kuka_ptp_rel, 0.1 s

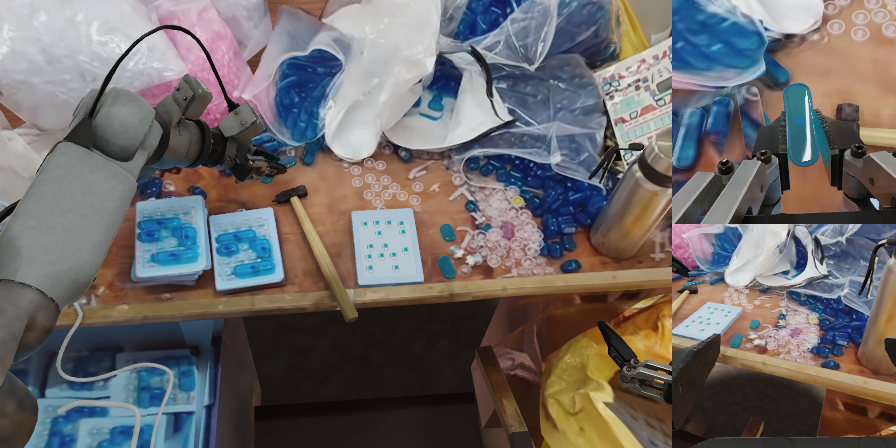R joints -100 62 72 134 40 -31 -26, 420 -320 176, 92 27 -27, 29 -96 1, 100. L joints -13 -68 42 -37 -35 23 54, 763 85 46, 35 -59 -73, -88 -48 -3, 17. Camera 103 40 837, 57 -4 -82, -7 -100 0

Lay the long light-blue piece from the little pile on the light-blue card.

L: PTP_REL {A1 -0.31, A2 -0.52, A3 0.85, A4 -0.61, A5 0.72, A6 -1.43, A7 2.14}
L: GRIP(2.1)
